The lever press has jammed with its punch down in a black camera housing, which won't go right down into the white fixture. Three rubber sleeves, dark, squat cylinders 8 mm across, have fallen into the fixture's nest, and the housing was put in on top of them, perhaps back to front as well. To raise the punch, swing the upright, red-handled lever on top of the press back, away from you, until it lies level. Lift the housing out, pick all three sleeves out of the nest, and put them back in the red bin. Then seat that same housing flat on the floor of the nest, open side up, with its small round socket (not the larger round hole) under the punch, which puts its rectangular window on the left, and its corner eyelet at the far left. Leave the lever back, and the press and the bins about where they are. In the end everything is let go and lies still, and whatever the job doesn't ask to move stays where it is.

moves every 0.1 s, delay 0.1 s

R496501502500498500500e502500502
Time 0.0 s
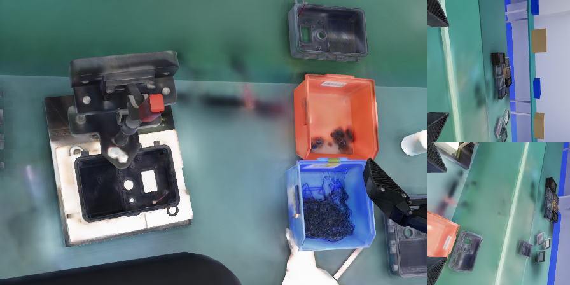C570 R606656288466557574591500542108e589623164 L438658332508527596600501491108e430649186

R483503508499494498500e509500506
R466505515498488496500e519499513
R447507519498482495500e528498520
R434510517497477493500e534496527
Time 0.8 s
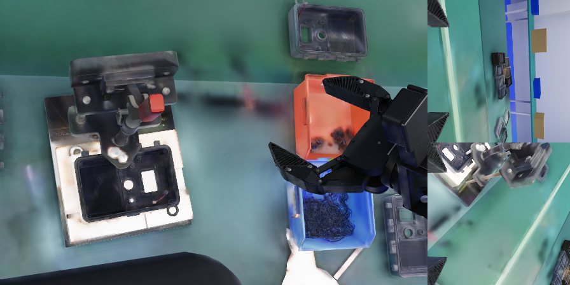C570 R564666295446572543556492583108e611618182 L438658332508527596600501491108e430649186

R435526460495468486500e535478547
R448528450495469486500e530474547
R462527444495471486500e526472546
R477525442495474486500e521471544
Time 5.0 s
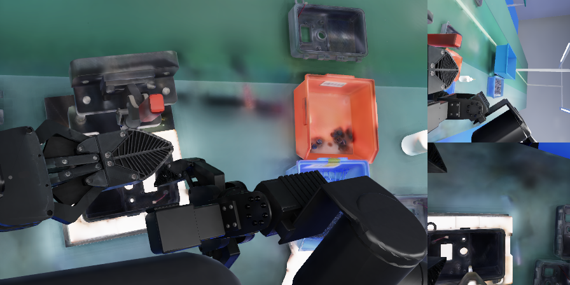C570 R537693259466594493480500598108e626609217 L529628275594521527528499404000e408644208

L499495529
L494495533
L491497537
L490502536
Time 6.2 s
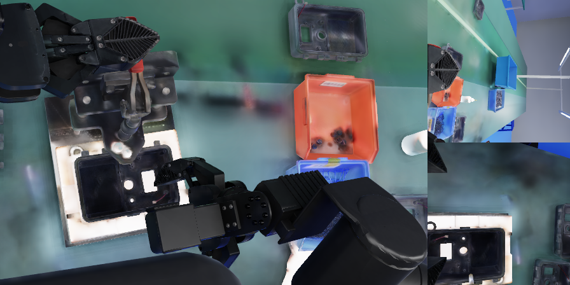C570 R537693259466594493480500598108e626610216 L525638303594520527528500404000e411644223

L498517502
L499512500
L499510499
L498499499
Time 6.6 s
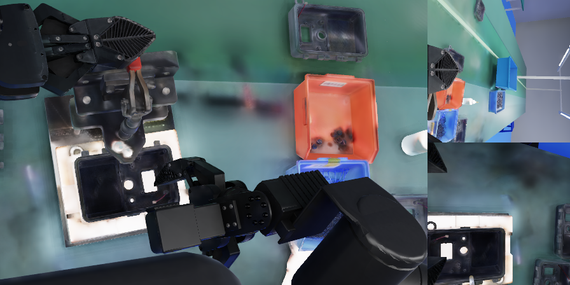C570 R537693259466594493480500598108e626610216 L525640304594519528528501404000e411644222

L497489499
L487480497
L477473496
L479481497
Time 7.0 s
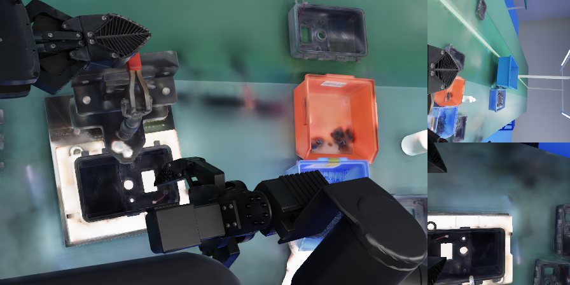C570 R537693259466594493480500598108e625610216 L520634303594521527528499404000e409643223

L479484496
L478484494
L477485496
L484490498
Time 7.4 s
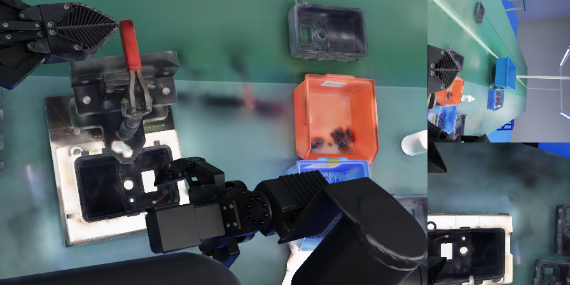C570 R537693259466594493480500598108e625610216 L512628301594521527528499404000e404640221

L487492498
Re498504496 L489493497
Re498504496 L490493498
L492495498
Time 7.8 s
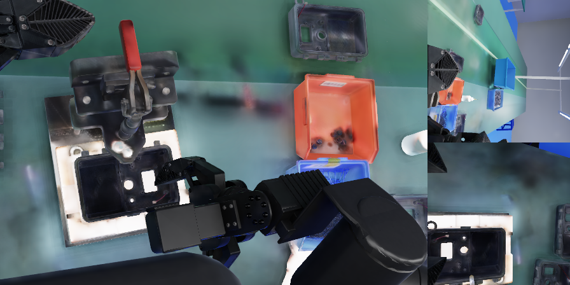C570 R537693259466594493480499598108e625611216 L508625301594521527528499404000e401639219

L493496498
L495497498
L496497499
L496497499
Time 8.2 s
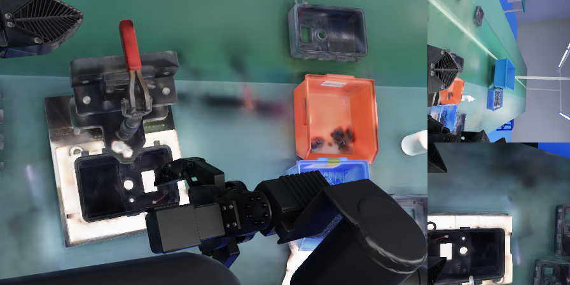C570 R537693259466594493480500598108e625611215 L505624300594521528528500404000e400638218

L495497499
L495497498
L497498499
hold
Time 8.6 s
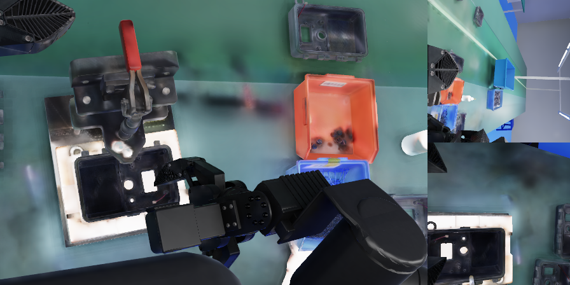C570 R537693259466594493480500598108e625611215 L503623300594521528528500404000e399637218

hold
hold
hold
R499503503500500500478
R497506506500500500478
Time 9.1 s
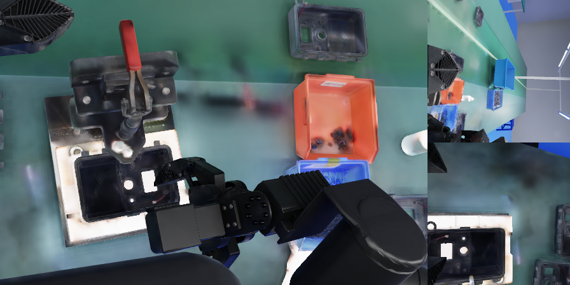C570 R537694259466594493480500598106e625612215 L503623300594521528528500404000e399637218

R496507508500500500460
R496506508500500500470
R497507508500500500461
R496507508500500500473
